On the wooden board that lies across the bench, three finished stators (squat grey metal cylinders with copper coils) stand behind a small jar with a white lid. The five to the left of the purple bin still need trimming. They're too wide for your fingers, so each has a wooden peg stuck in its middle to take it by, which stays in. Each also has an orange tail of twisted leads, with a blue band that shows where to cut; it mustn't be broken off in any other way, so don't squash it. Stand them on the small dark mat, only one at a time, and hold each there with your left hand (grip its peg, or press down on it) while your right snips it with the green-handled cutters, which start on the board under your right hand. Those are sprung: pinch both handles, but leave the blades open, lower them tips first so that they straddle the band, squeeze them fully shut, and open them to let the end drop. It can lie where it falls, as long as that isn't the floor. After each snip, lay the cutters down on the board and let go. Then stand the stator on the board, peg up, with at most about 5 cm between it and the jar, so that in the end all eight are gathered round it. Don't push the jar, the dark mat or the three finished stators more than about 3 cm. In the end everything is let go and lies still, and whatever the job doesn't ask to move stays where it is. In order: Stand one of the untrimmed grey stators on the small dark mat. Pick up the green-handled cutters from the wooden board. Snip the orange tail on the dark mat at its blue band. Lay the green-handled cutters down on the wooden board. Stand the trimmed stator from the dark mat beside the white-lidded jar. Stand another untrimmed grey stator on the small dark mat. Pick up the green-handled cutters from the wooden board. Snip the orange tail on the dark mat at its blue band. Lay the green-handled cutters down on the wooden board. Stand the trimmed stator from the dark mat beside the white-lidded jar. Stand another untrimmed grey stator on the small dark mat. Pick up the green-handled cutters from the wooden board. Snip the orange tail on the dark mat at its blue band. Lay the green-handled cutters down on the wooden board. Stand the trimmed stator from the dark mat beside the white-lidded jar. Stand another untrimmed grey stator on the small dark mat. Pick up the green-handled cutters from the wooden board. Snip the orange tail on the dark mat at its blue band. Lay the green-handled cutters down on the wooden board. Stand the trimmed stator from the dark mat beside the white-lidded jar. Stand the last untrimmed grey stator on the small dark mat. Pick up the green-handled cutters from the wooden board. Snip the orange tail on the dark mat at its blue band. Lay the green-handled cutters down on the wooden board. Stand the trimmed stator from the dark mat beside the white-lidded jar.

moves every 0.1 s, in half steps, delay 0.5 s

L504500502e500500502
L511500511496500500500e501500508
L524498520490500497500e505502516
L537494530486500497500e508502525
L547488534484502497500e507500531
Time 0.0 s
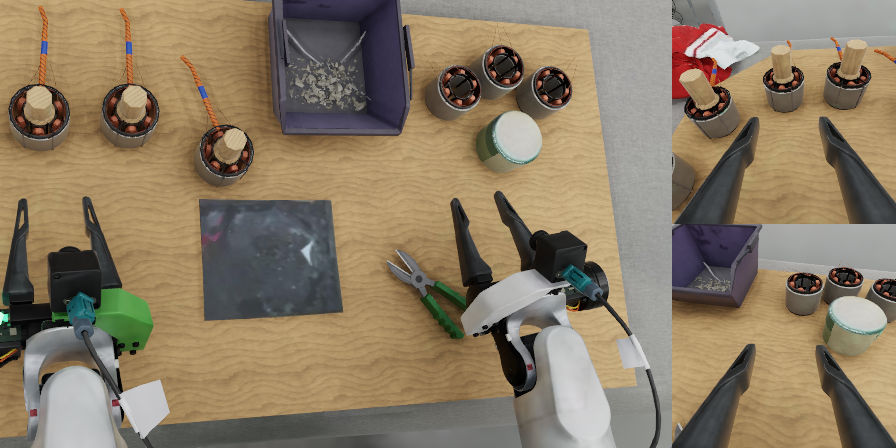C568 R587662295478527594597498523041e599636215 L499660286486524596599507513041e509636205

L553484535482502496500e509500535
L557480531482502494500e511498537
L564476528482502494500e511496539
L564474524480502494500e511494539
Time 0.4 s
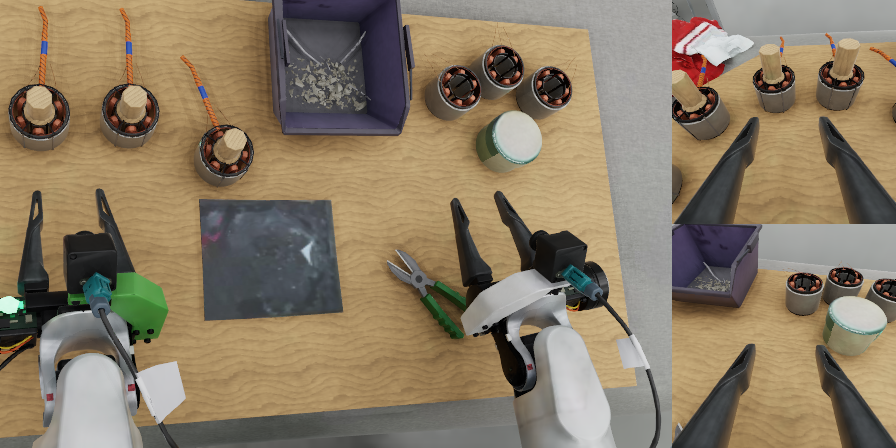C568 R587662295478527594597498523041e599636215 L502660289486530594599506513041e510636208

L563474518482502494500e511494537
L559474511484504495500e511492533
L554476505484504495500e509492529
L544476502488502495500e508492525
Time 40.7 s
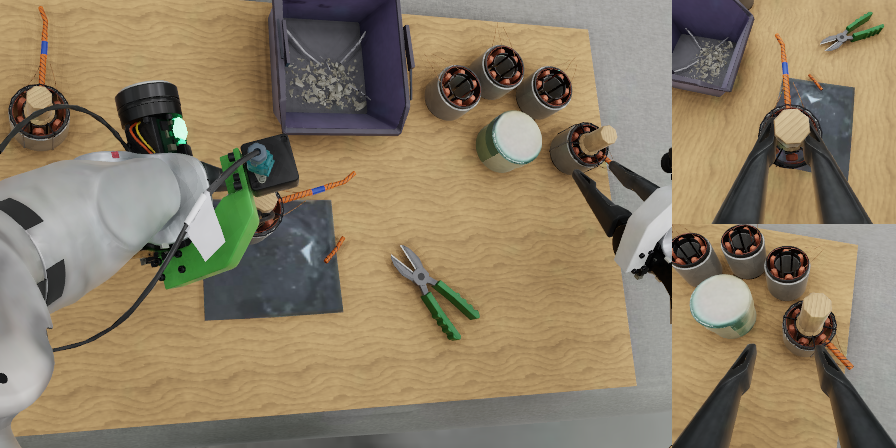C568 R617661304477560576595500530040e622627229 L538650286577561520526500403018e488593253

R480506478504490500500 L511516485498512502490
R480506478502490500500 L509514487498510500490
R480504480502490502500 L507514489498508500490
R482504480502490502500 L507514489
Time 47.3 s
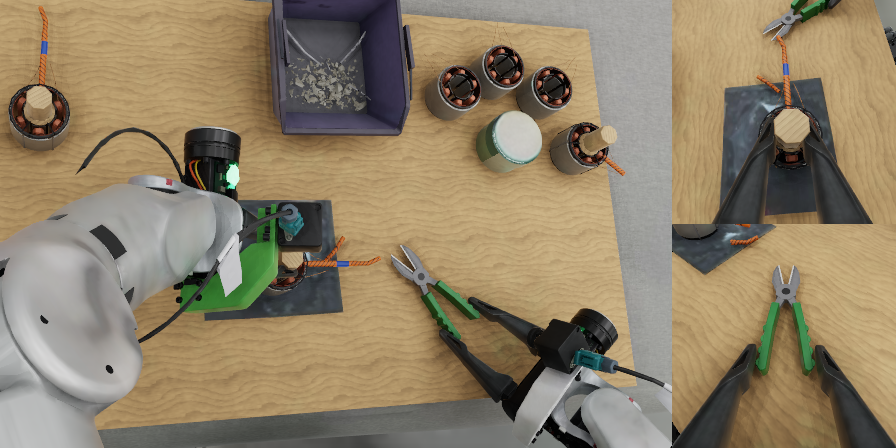C568 R586673270437547562570500571040e622628210 L546662278580561499499500400018e497604254

R500500500500500500495 L498504496
R500500502500500500495 L498504496
R502500502500500500495 L498504498
R502500502500500500495 L498504498
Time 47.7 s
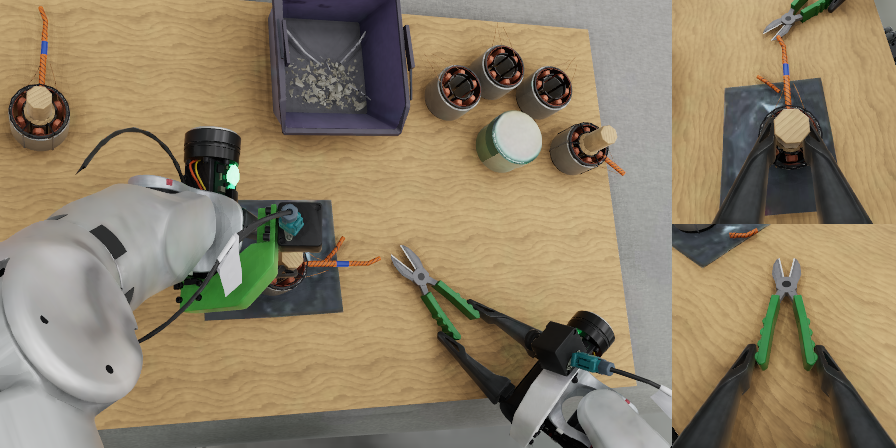C568 R587675270437547562570500571040e622628210 L546662278580561499499500400018e497604254

R500500500500500500495 L498504496
R500488500500500500508 L498504496
R500476500 L498504498
R502472500 L498504498
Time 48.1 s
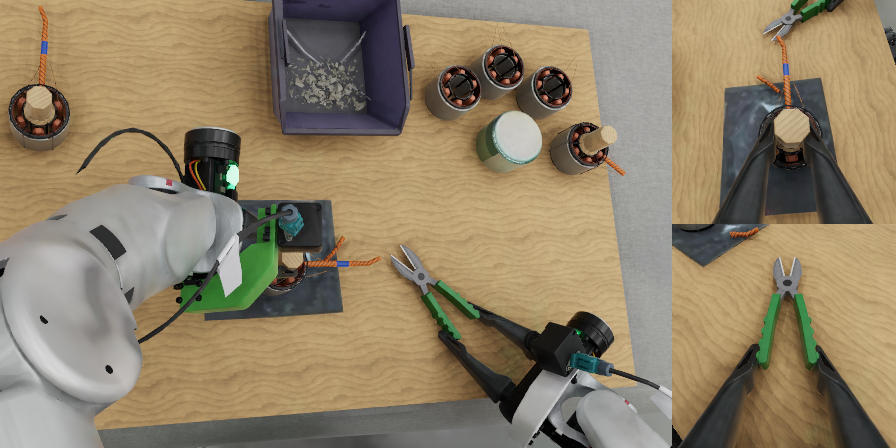C568 R587675270437547562570500571036e622628210 L546662278580561500499500400018e497604254

R502474500 L498504496
R502474502500496500500 L498504496
R502472502500492500500 L498504496
R498474504500488500500 L498504498
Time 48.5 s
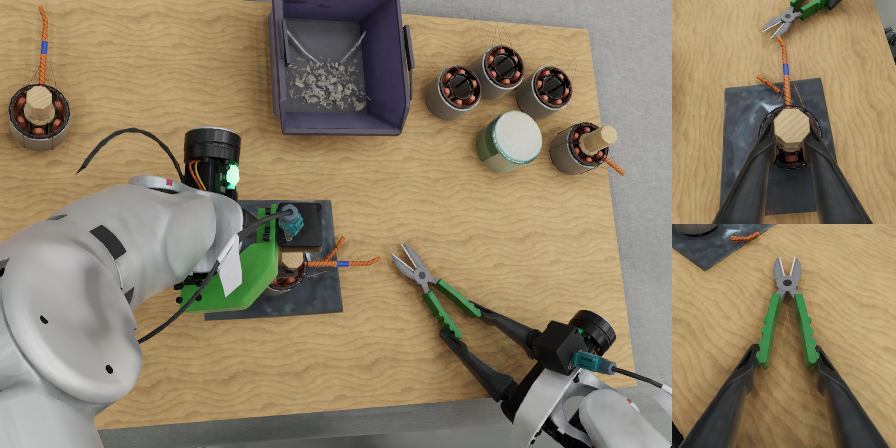C568 R586672270437547562570500571036e623627209 L546662278580561499499500400018e497604254

R494476503500484500500 L498504498
R487476507498480496500 L498504496
R481480506497476494500 L498504496
R477484508495474489500 L498504498
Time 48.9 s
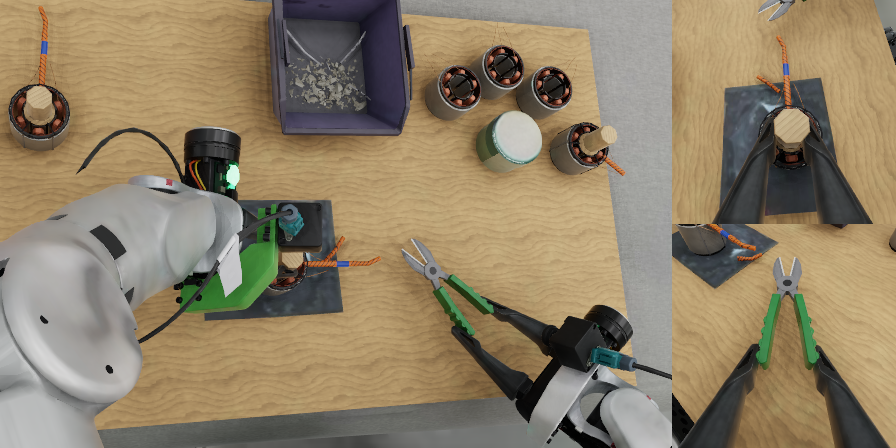C568 R587667270435547560568500573036e625625209 L546662278580561500500500400018e497604254

R479486510491472483500e520486548 L498504498
R481484512492472481500e521482556 L498504496
R483482512494474479500 L498504496
R481482512494476479500 L498504496
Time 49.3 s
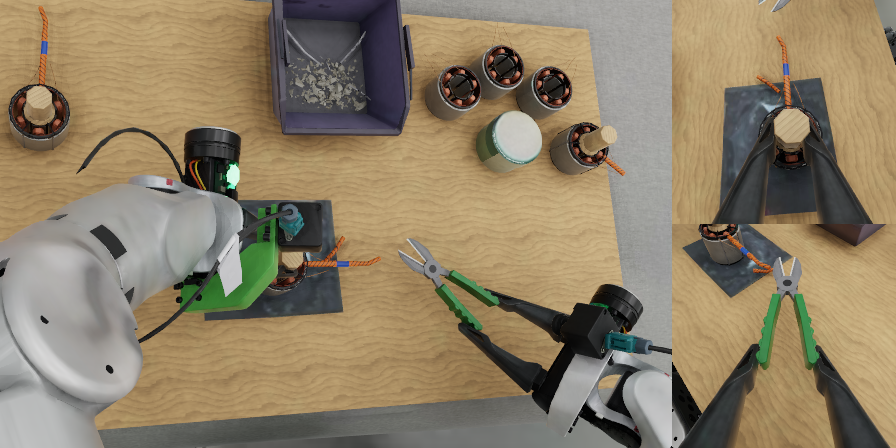C568 R585663271429549551559501581036e628624212 L546662278580561500499500400018e497604254

R483482514494476479500 L498504498
R483482514494476479500e503482556 L498504498
R483482514496478480500e501480558 L498504496
R485482515498478478500 L498504496
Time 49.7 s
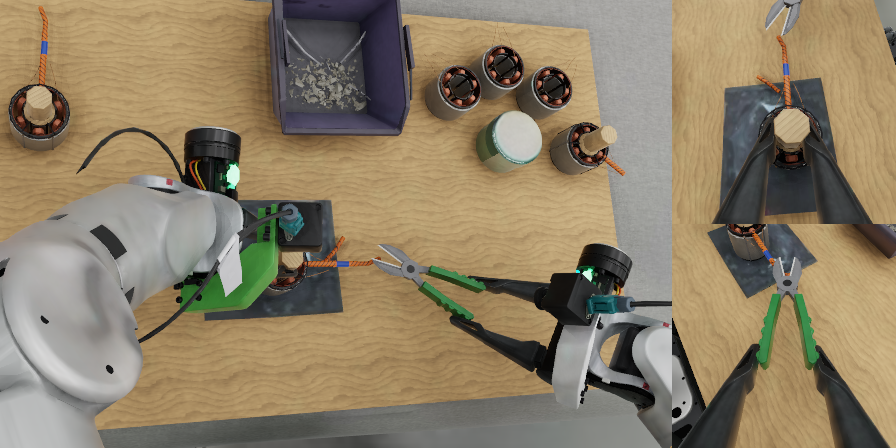C568 R580660272428561533542500591036e631622221 L546662278580561500499500400018e497604254

R483482512496478478500 L498504496
R483482514496480476500 L498504498
R483480514498480476500 L498504498
R483480514500480476500e481476553 L498504496
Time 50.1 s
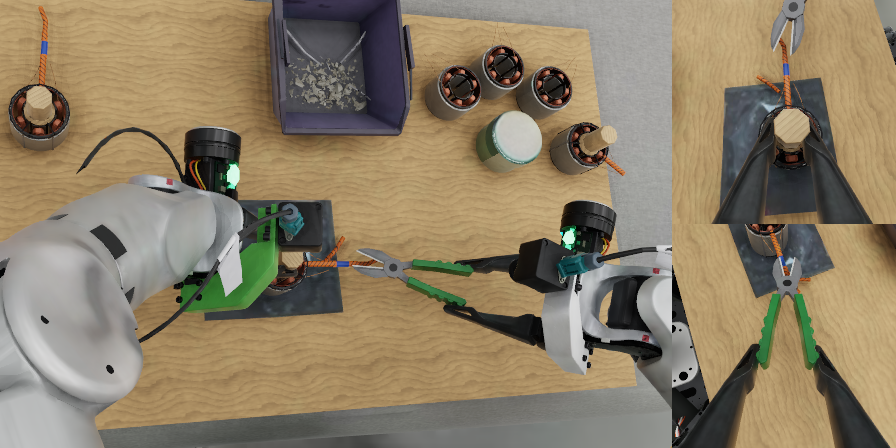C568 R577657275434573517525501597036e630620231 L546662278579561499499500400018e498604254

R485480515500480474500e481470555 L498504496
R489480513503484470500 L498504496
R483480511503486470500 L498504498
R480480504501492468500 L498504498
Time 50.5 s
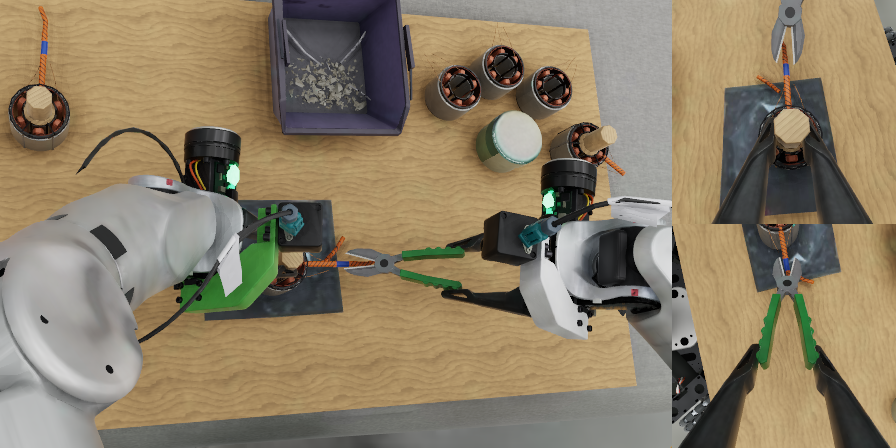C568 R573653277449586503508501600036e626617243 L546662278579561499499500400018e497604254

R480480502503498468500e466470543 L498504496
R486488501501498484500e483474529 L498504496
R498494504 L498504496
L498504498
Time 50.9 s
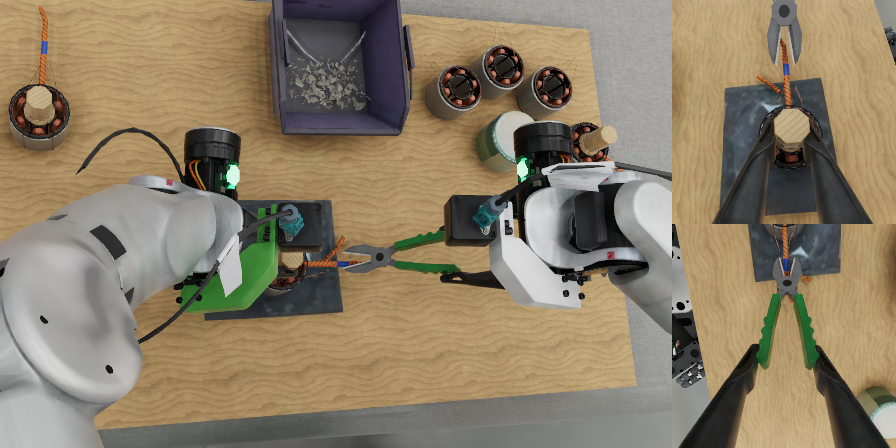C568 R571650280469595498496501600036e621613252 L546662278579561500499500400018e497604254

L498504498
L498504496
L498504496
L498504496
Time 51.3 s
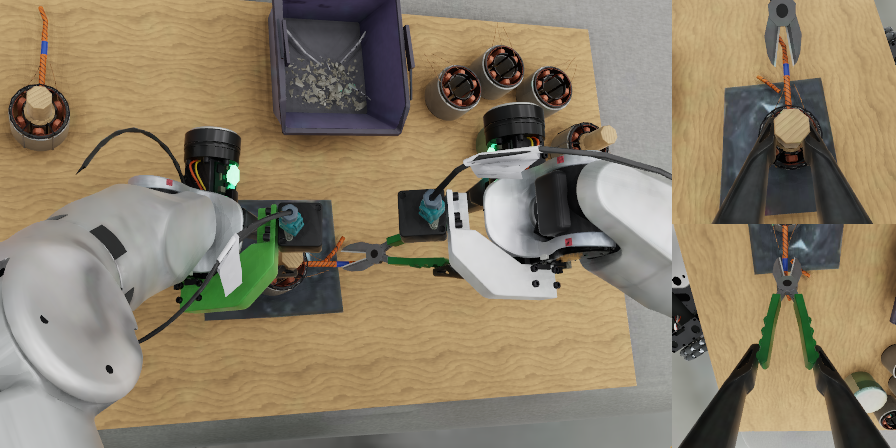C568 R568647280482598499495500600036e617610258 L546662278580561500500500400018e497604254

L498504498
L498504498
L498504496
L498504496
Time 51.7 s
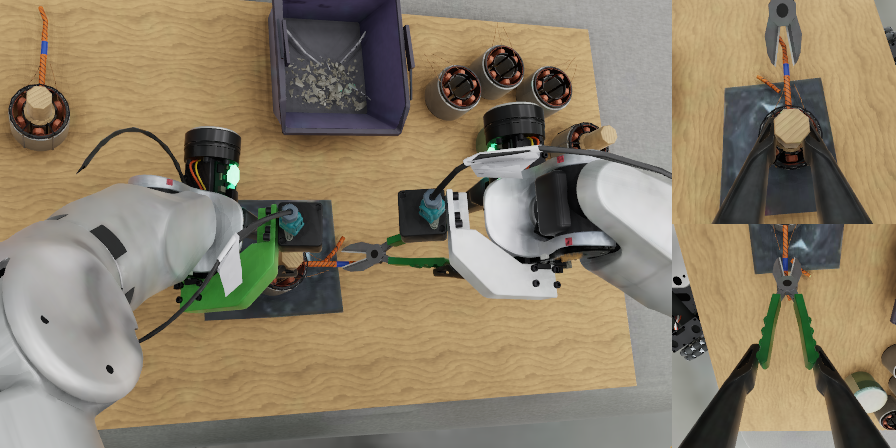C568 R568647280482598499495500600036e617610258 L546662278579561500499500400018e497604254

L498504496
L498504498
R498504500 L498504498
R498508498 L498504496
R498510498 L498504496
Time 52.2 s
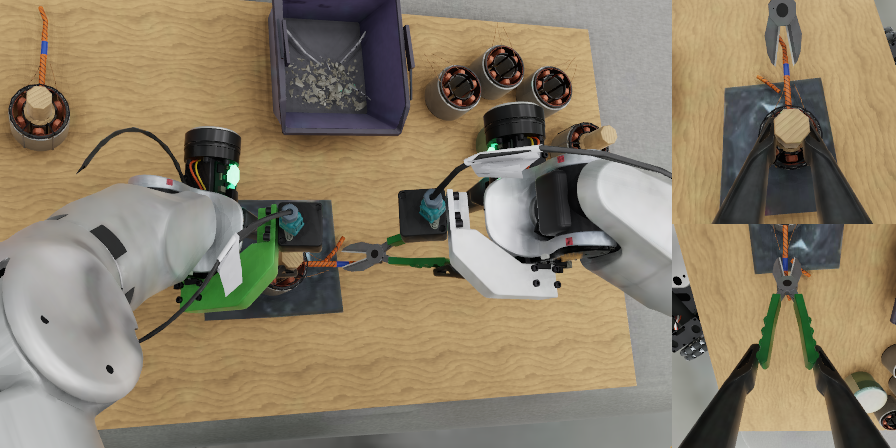C568 R568647280482598499495500600036e617610258 L546662278580561500499500400018e497604254

R498510498e503482508 L498504496
R498510498e503476512 L498504498
R504506502 L498504498
R502506500 L498504496
R500506500 L498504496
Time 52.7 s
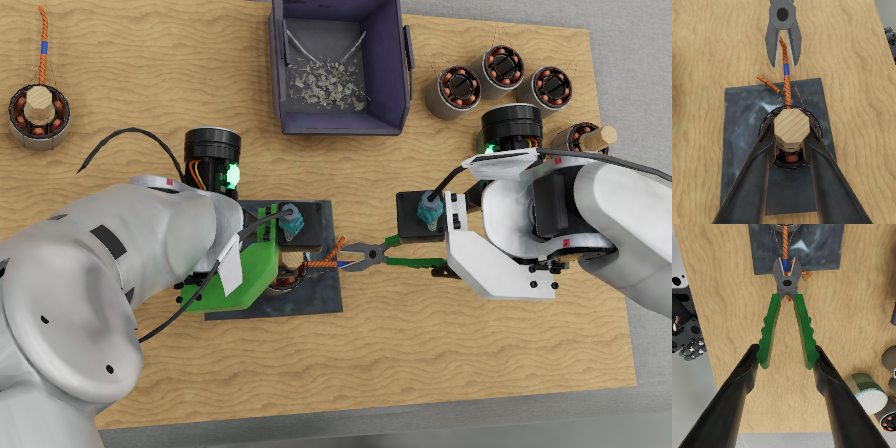C568 R568648280482598499495500600036e617609258 L546662278579561500499500400018e498604254

R500508500 L498504496
R498508500e499484508 L498504498
R498508500e499482510 L498504498
R502504504 L498504496
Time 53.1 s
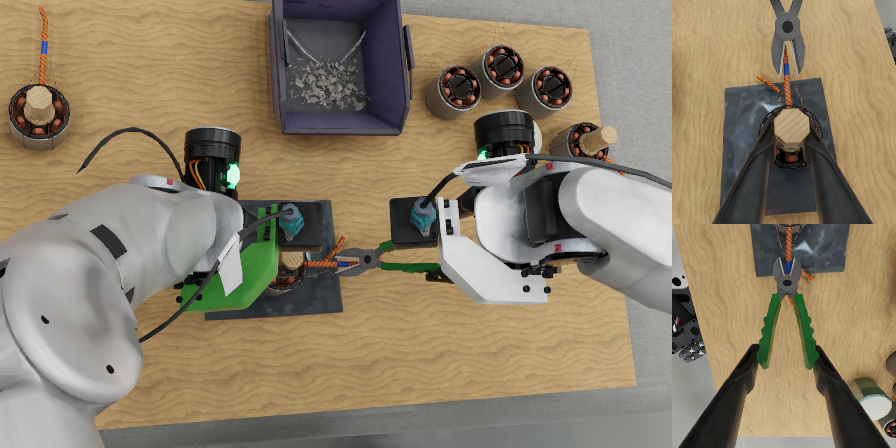C568 R567650279482598499494500600036e617607259 L546662278579561499499500400018e498604254

R500506500 L498504496
R500506500 L498504496
R500506500 L498504498
R500506500 L498504498
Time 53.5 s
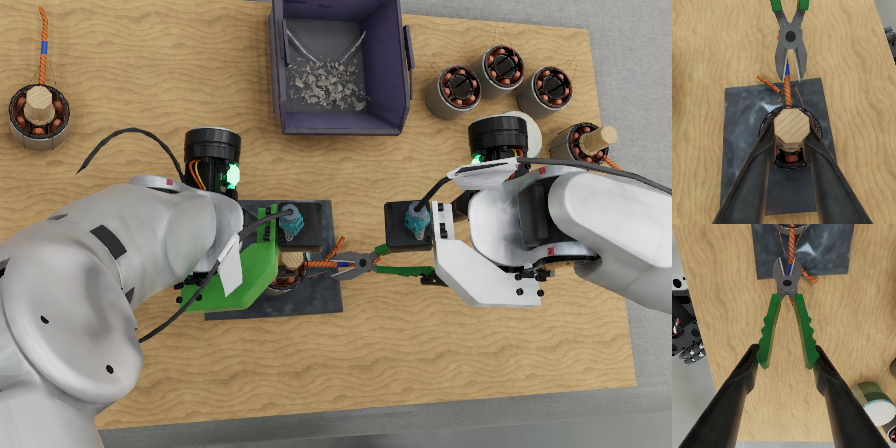C568 R567651279482598498494501600036e617606260 L546662278579561499499500400018e497604254

R498508500 L498504496
R498508500 L498504496
R500506500e498492504 L498504496
Re500490504 L498504498
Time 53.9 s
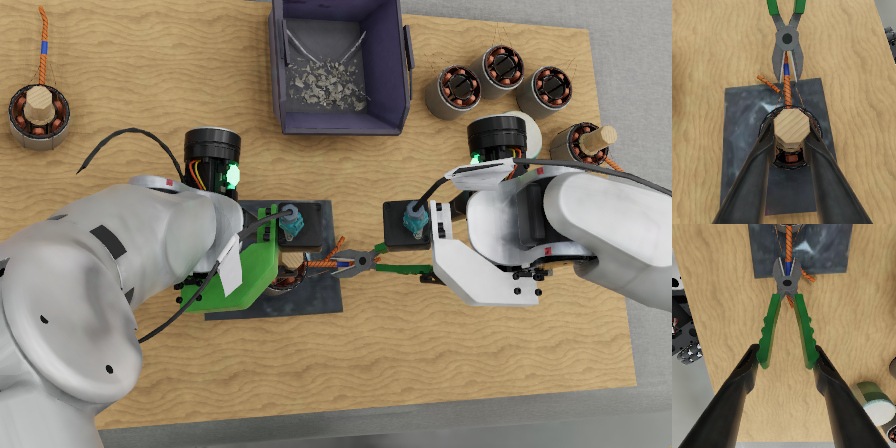C568 R567652279482598499495500600036e616605260 L546662278579561500499500400018e497604254

L498504498
L498504496
L498504496
L498504496
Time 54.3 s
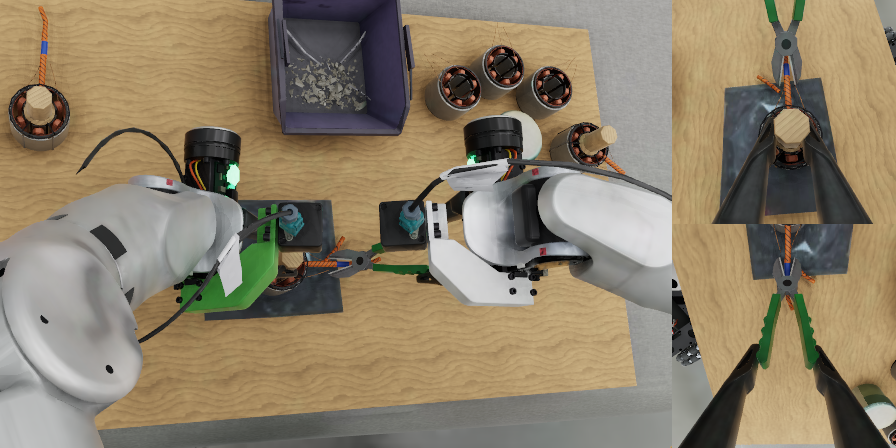C568 R567653279482598498494501600036e616606260 L546662278579561500499500400018e497604254

L498504496
L498504498
L498504498
L498504496
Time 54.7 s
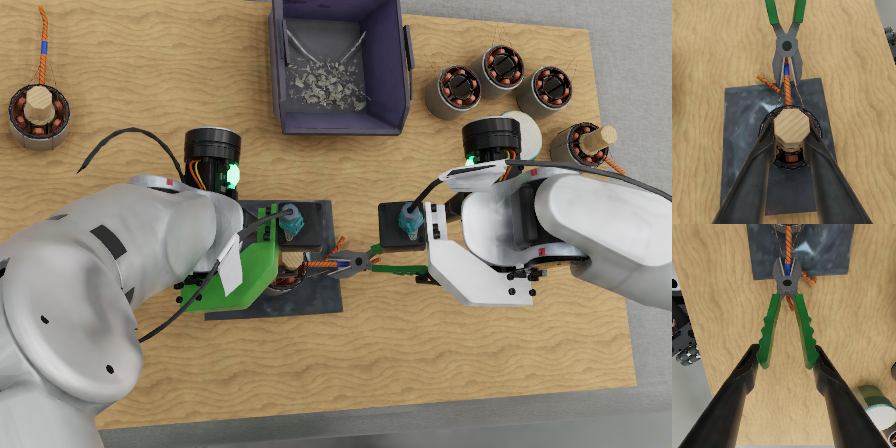C568 R567653279482598499494500600036e616605261 L546662278579561500499500400018e498604254

L498504496
L498504496
L498504496
R500498500500500500490 L498504498
L498504498
R500500500500500500467 L498504496
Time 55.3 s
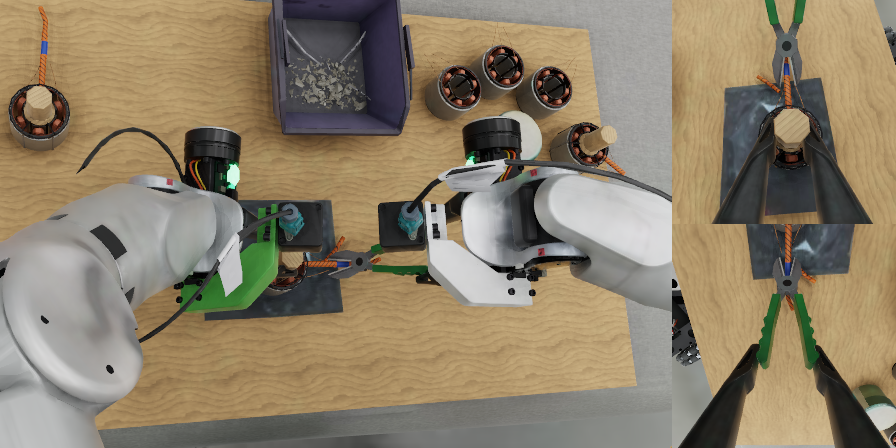C568 R567653279482598499495500600036e616605261 L546662278579561500499500400018e498604254

R498500500500500500470 L498504496
R498500500500500500483 L498504496
R500500500500500500487 L498504496
R500500500500500500487 L498504498
R500500500500500500487 L498504498
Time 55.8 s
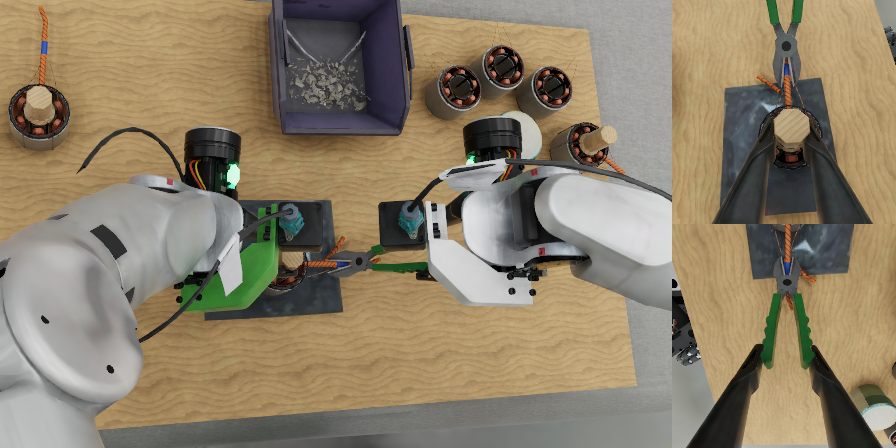C568 R567653279482598499495501600024e616605261 L546662278579561499499500400018e498604254

L498504496
L498504496
L498504496
L498504496
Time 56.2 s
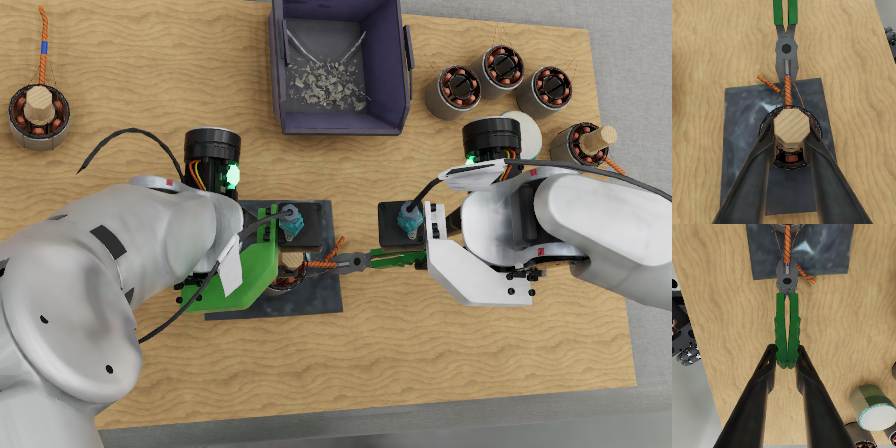C568 R567653279482598499495500600014e616605261 L546662278579561500499500400018e497604254

L498504496
L498504498
L498504498
L498504496
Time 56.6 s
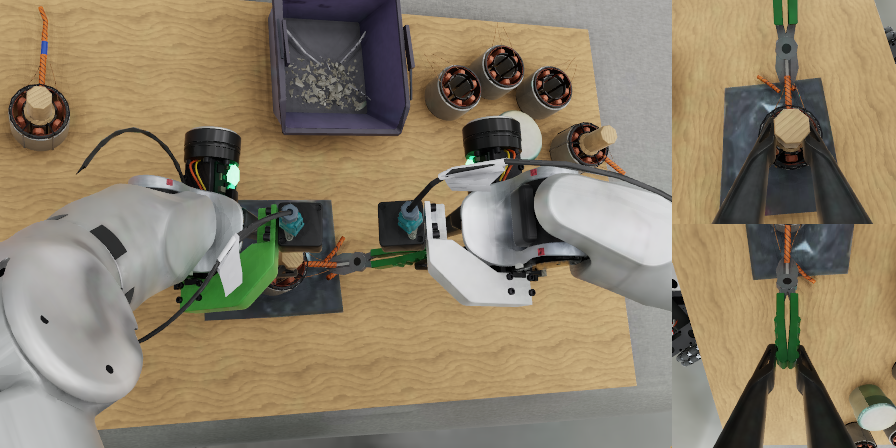C568 R567653279482598499495500600014e616605261 L546662278579561500499500400018e497604254

L498504496
L498504496
L498504496
L498504496
L498504498
R502498500500500500518 L498504498
R504494500500500500518 L498504496
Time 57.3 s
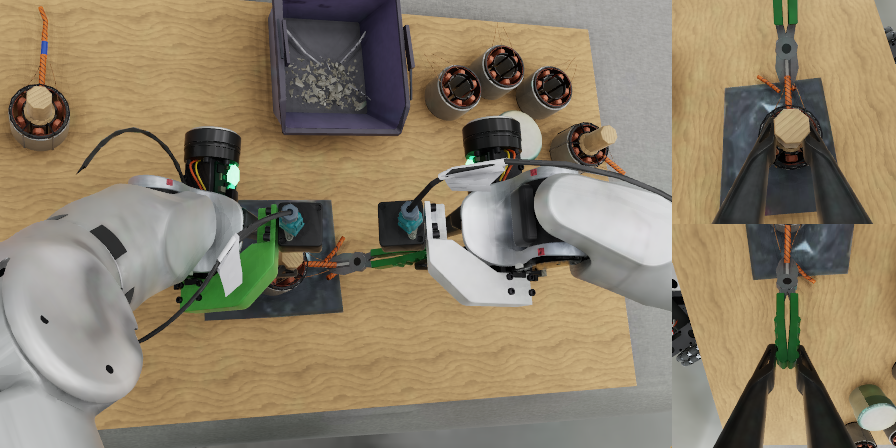C568 R567653279482598499495500600014e616604261 L546662278579561500500500400018e497604254

R504494500500500500511 L498504496
R502494500 L498504496
R512496499501506506500 L498504496
R520498498501512514500 L498504496
R525504494501516516507 L498504498
R525508494501518516500 L498504498
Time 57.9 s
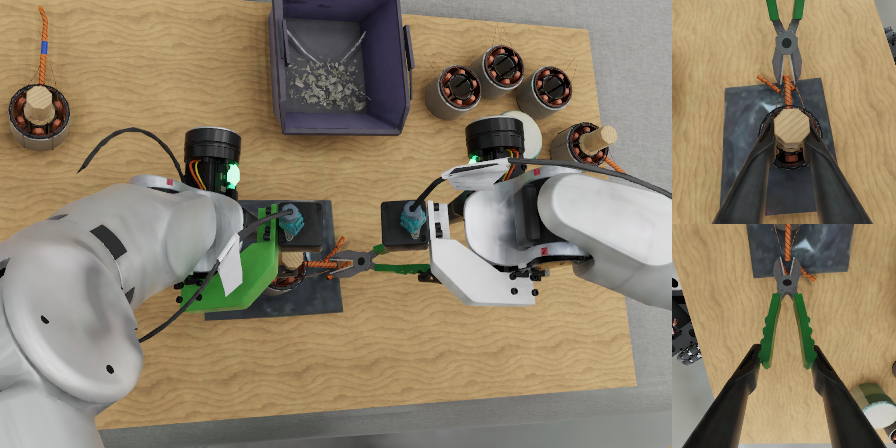C568 R568653279482598499495501600034e617604260 L546662278579561500499500400018e498604254

R525510494500518518500 L498504496
R523512494500518518500 L498504496
R523514492502518518500 L498504496
R521514492502518518500 L498504496
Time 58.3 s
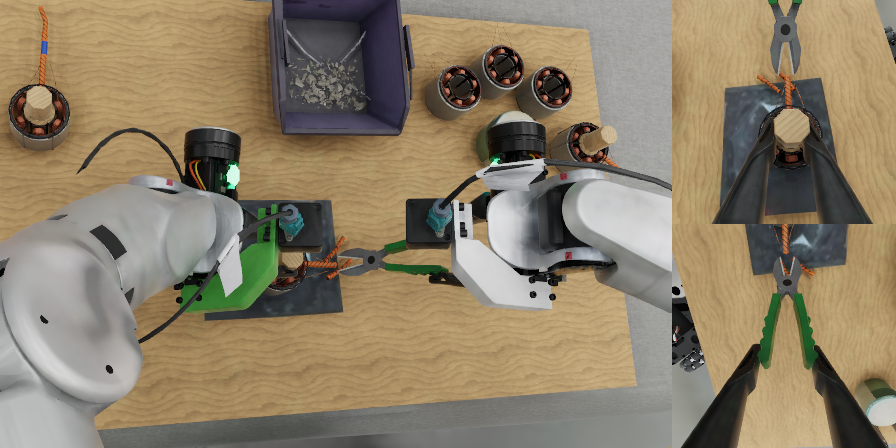C568 R570652279476597500501500600034e621604258 L546662278579561500499500400018e497604254

R521516490502518518500 L498504496
R519516490504518518500 L498504498
R517518488504520518500 L498504498
R517518488506520519500 L498504496
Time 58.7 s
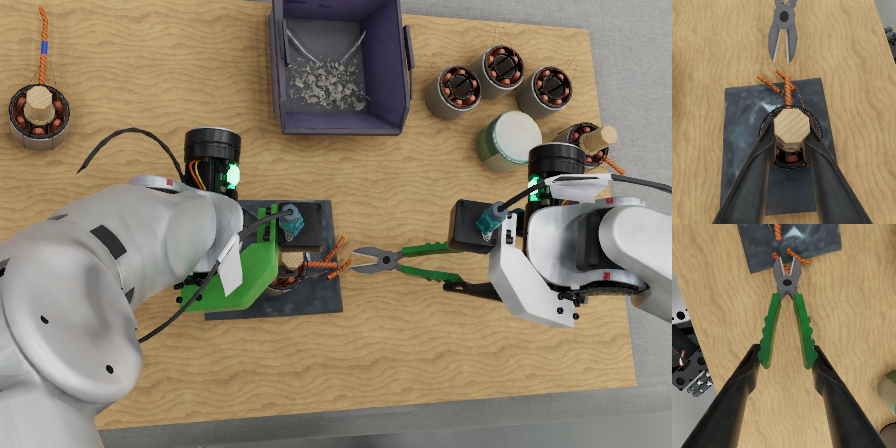C568 R575655278461592506516500599034e629604252 L546662278579561500499500400018e497604254

R515518487506518519500 L498504496
R513518487506518519500 L498504496
R513520487506520519500 L498504496
R513522485506520519500 L498504496
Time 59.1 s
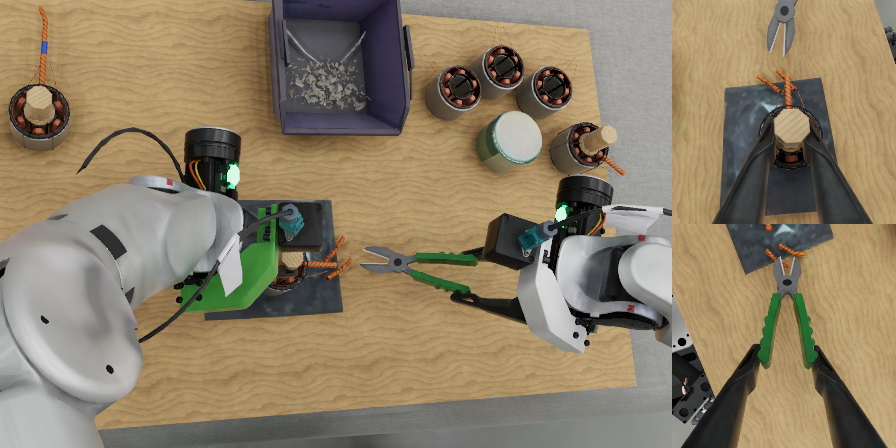C568 R578657276451586514527500596034e633605247 L546662278579561499499500400018e497604254

R513524485509520517500 L498504498
R511524487509520517500 L498504498
R509524487509518517500 L498504496
R507524487511518515500 L498504496
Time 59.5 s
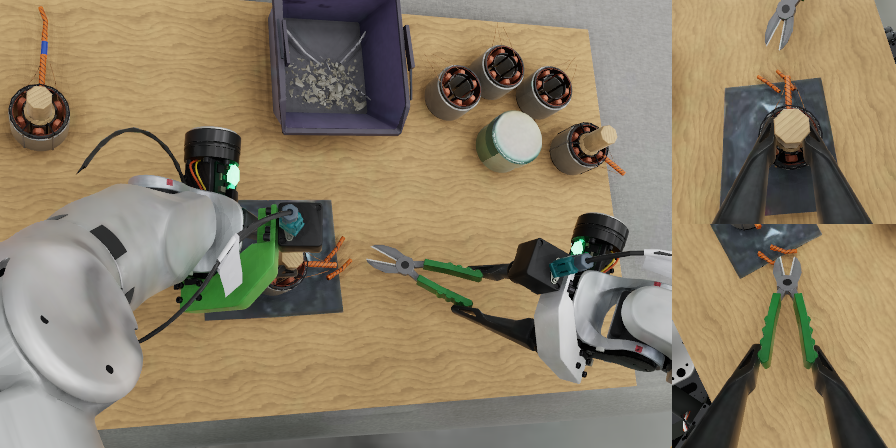C568 R581661274441576528543500590034e636606241 L546662278579561500500500400018e498604254

R505526486511518515500 L498504496
R503526486511518515500 L498504496
R505524490509516513500 L498504496
R505522492509514511500 L498504498
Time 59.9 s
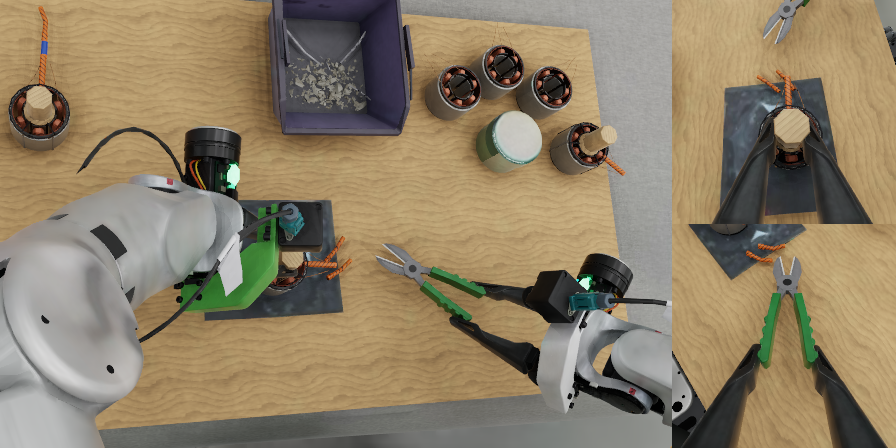C568 R583665272436565542555500583034e637609236 L546662278579561499499500400018e498604254

R505518494509512509500 L498504498500500502524
R503518494507510509500 L498504496500500502524
R506512499504506504500 L498502498500500500516
R506508501
